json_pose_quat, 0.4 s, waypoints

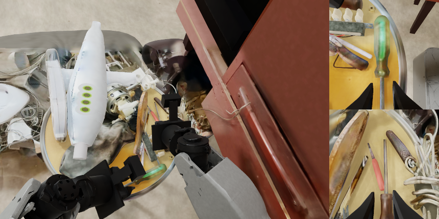R 520 -170 18, 67 -7 -74, -14 -99 -4, 23. L 397 -33 22, 5 -67 -74, -100 -9 1, 25. Camera 286 34 600, 41 -34 -85, -37 -91 19
{"right": {"position": [0.520, -0.170, 0.018], "rotation": [0.007, 0.929, -0.074, 0.362], "gripper": 0.023}, "left": {"position": [0.397, -0.033, 0.022], "rotation": [0.246, 0.691, -0.627, 0.261], "gripper": 0.025}}

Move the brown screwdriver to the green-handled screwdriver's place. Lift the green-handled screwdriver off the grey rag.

{"right": {"position": [0.522, -0.174, 0.014], "rotation": [0.009, 0.929, -0.074, 0.362], "gripper": 0.000}, "left": {"position": [0.397, -0.034, 0.019], "gripper": 0.000}}
